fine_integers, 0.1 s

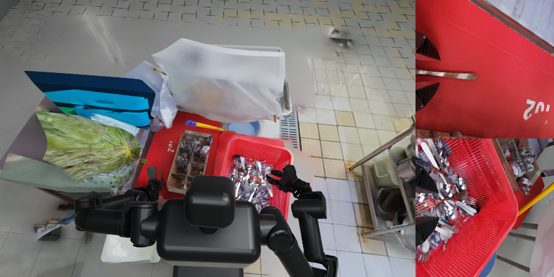R 319 -322 254, 58 48 -66, 64 -77 0, 31. L 343 331 29, 55 9 -83, 16 -99 0, 29. Camera -113 2 1386, 50 2 -87, 4 -100 0
31896,-32209,25396,-24799,-9008,-11151,3113,34338,33077,2901,-29505,-2450,-8966,2934

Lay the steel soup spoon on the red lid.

31893,-32225,25369,-24808,-9023,-11154,3168,32894,33056,5439,-29470,-2479,-8943,2980
